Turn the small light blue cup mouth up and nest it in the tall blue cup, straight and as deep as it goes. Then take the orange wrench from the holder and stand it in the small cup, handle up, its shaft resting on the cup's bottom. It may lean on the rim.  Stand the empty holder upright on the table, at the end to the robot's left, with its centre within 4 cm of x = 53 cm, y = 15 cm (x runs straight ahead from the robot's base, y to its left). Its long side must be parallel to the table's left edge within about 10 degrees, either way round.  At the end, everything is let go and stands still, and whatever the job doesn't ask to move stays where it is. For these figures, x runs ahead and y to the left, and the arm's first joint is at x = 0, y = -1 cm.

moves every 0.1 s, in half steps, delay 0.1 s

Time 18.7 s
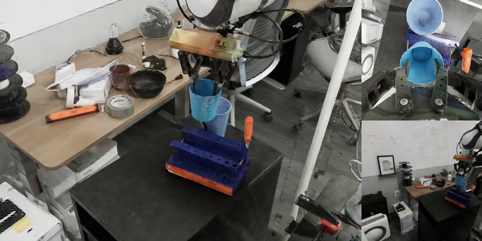C537 R516625449497600501594503467046e582505365

R547508614498486493529
R529548577497490490529
R513572545497494490529
R499562525497496490529
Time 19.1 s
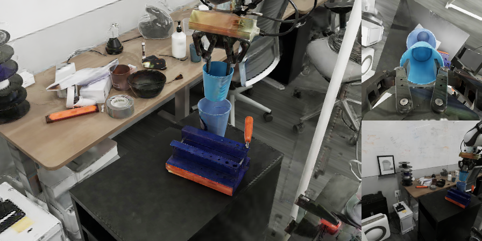C537 R522627461498600500596502472046e579507369

R493540519500498494529
R492516516501498496529
R492500516503498499529
R493496512503498499529
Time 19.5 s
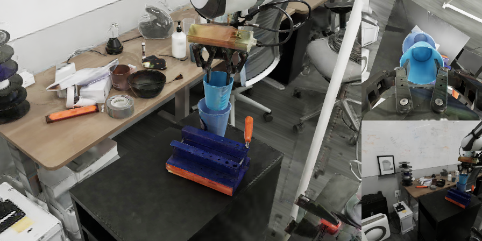C537 R522632462500600500596500472046e574509371

R493496512501498498529
R494498511501498498529
R495498509501498498529
R495500509501498498529
R495500507501498498529
R495500507501498498529
R495500507501498498529
R495500507501498498529
R495500507501498498529
R495500507501498498529
R497500507501498498529
